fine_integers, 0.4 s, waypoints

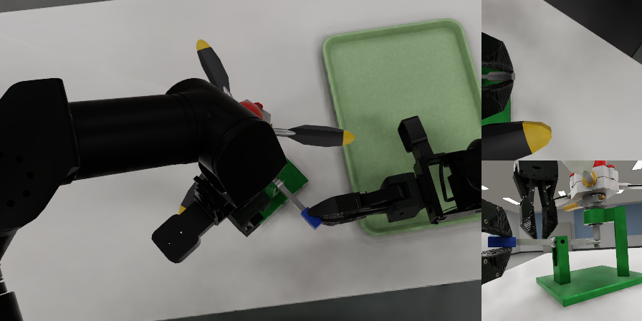R 347 -82 82, -9 99 -4, -7 -4 -100, 14. L 355 41 86, -1 1 -100, 81 59 -1, 13. Camera 151 55 1082, 28 -3 -96, -10 -99 0
34667,-8211,8222,-16104,-149,1310,1400,35482,4065,8596,-14156,-27890,-9,1311

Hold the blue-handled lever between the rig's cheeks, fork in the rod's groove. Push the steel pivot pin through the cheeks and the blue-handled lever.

35043,-7975,8251,-16089,-139,1313,0,36096,3565,8692,-14280,-27877,136,8
